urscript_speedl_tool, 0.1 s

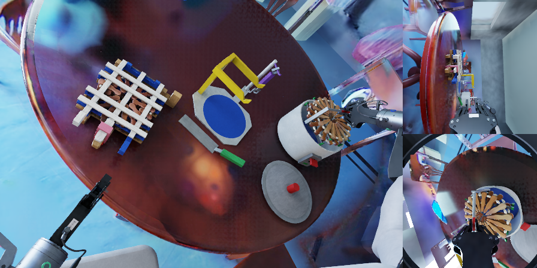R 785 482 535, -4 77 63, 15 63 -76, 8. L 79 576 197, 46 0 89, -1 -100 0, 18. Camera 697, 40 77 49, 89 -46 0

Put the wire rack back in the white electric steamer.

speedl(in_tool([0.002, 0.069, 0.090, 0.00, 0.00, 0.00]), a=5) # right
rq_move(255) # right
speedl(in_tool([0.000, 0.000, 0.000, 0.00, 0.00, 0.00]), a=5) # left
rq_move(187) # left
